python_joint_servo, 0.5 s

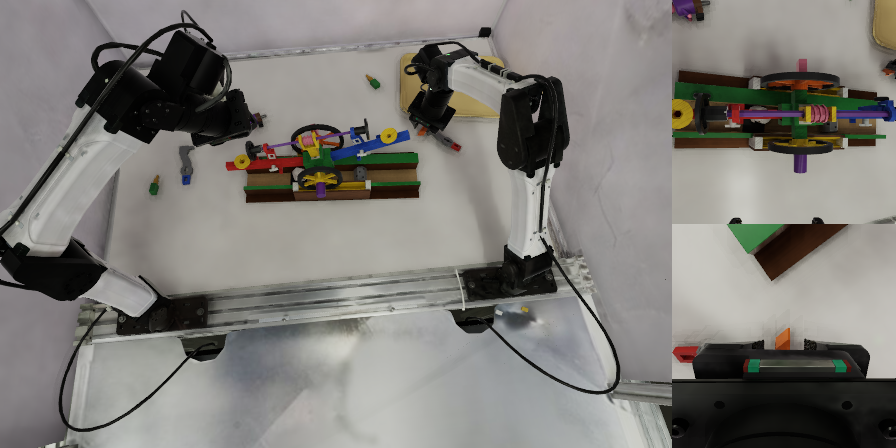R joints 17 127 99 -56 1 56, 427 -272 38, 9 1 -100, 62 78 7, 37. L joints -46 93 110 -75 -3 -48, 274 137 326, 42 -34 -84, -2 -93 36, 30. Camera -145 5 885, 36 -2 -93, -9 -100 -2
right.servo_j([0.299, 2.217, 1.726, -0.982, 0.020, 0.973])
right.gripper.move(0.037)
left.servo_j([-0.796, 1.619, 1.922, -1.302, -0.058, -0.835])
left.gripper.move(0.030)

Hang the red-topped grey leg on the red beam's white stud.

right.servo_j([0.296, 2.233, 1.715, -0.959, 0.027, 0.970])
right.gripper.move(0.038)
